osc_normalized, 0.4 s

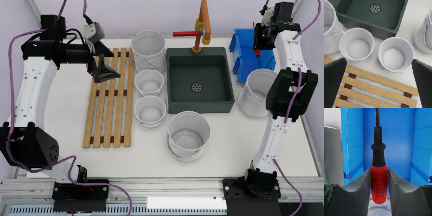R 552 -387 154, 65 5 -76, 2 -100 -5, 21. L 337 164 314, 28 -89 -36, -95 -31 5, 87. Camera -171 1 943, 48 1 -88, 0 -100 -1

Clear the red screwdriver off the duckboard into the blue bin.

[0.000, -0.011, -0.360, -0.005, 0.211, -0.005, 1.00, 0.000, 0.000, 0.003, 0.000, -0.005, 0.000, -1.00]
